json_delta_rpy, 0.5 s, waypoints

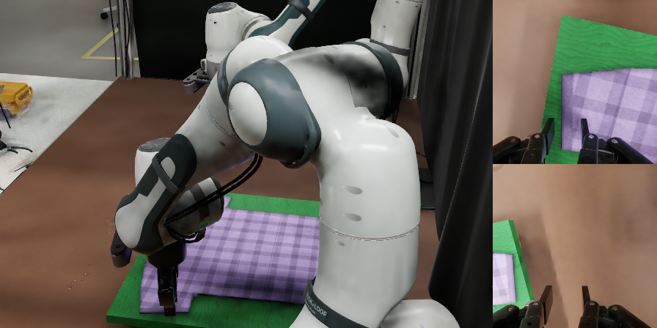R 375 -347 182, 0 0 -100, -20 -98 0, 36. L 363 206 92, 0 -1 -100, 22 -97 0, 34. Camera 37 1113 923, 17 -86 -48, -98 -19 0

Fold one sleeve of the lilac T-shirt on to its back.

{"right": {"position": {"x": 0.2, "y": 0.0, "z": -0.1}}, "left": {"position": {"x": -1.0, "y": 0.9, "z": -1.9}, "rotation": {"roll": 0.0, "pitch": 0.0, "yaw": -1.0}, "grip": 0.01}}
